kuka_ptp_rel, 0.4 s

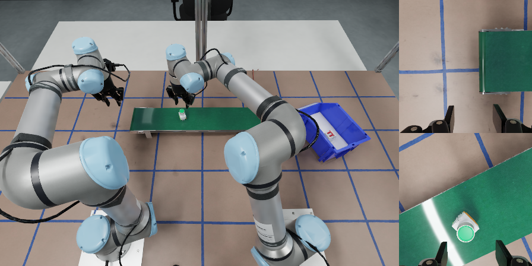R joints 119 -55 65 -101 -91 54, 583 94 113, 0 -1 -100, -43 -90 1, 56. L joints -72 -94 -97 -77 90 18, 537 398 179, 0 0 -100, 0 -100 0, 47. Camera -106 10 956, 53 0 -85, 0 -100 0

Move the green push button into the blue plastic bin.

R: PTP_REL {A1 -0.13, A2 -0.10, A3 0.41, A4 -0.31, A5 0.00, A6 -0.09}
R: GRIP(56.4)
L: GRIP(47.2)
